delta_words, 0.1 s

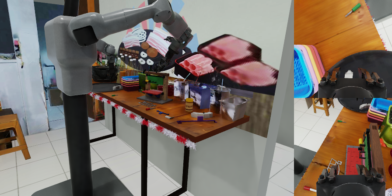R 83 159 1368, -47 80 36, 55 -5 83, 49. L -307 308 1780, 11 99 -6, -97 9 -24, 49. Camera 399, 0 25 97, 100 -1 0

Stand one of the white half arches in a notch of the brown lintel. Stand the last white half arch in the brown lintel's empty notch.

R right 9 down 5 near 60 tipnear 1 ccw 2 tipright 6 open 1 L left 4 down 13 away 29 tipaway 1 cw 3 tipleft 3 open 1
